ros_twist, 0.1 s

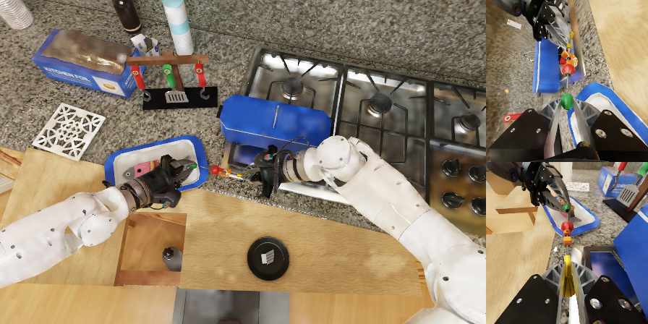R 472 -49 59, 10 74 -67, 99 -13 0, 11. L 487 108 82, 64 -59 -49, -48 20 -85, 18. Camera 174 -56 849, 40 2 -92, 5 -100 0

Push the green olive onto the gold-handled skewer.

right_twist: {linear: {x: 0.000, y: 0.000, z: 0.000}, angular: {x: 0.00, y: 0.00, z: 0.00}}
right_gripper: {position: 0.000}
left_twist: {linear: {x: -0.004, y: -0.017, z: -0.007}, angular: {x: 0.00, y: 0.00, z: 0.00}}
left_gripper: {position: 0.006}
